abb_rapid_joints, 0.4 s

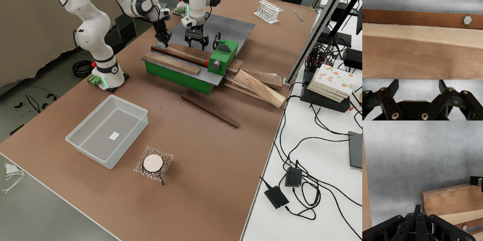R joints 21 -16 48 -162 -12 157 -10, 196 -175 122, 32 0 -95, 95 1 32, 0. L joints -50 48 -16 -71 14 114 18, 382 -110 119, 2 5 -100, -100 -9 -2, 87. Camera 862 -1145 868, -30 52 -80, 87 49 -1
T_ROB_R: MoveAbsJ [21.0,-16.2,48.3,-161.9,-11.9,157.4,-10.2], vmax, fine, tool0;
T_ROB_R: g_MoveTo 0.0;
T_ROB_L: MoveAbsJ [-49.7,47.8,-16.1,-70.6,14.0,113.6,18.4], vmax, fine, tool0;
T_ROB_L: g_MoveTo 87.1;

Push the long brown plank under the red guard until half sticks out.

T_ROB_R: MoveAbsJ [14.1,-11.5,46.7,-157.7,-17.9,157.8,-13.5], vmax, fine, tool0;
T_ROB_R: g_MoveTo 0.3;
T_ROB_L: MoveAbsJ [-50.1,49.1,-16.0,-69.0,13.9,113.4,18.6], vmax, fine, tool0;
T_ROB_L: g_MoveTo 87.8;
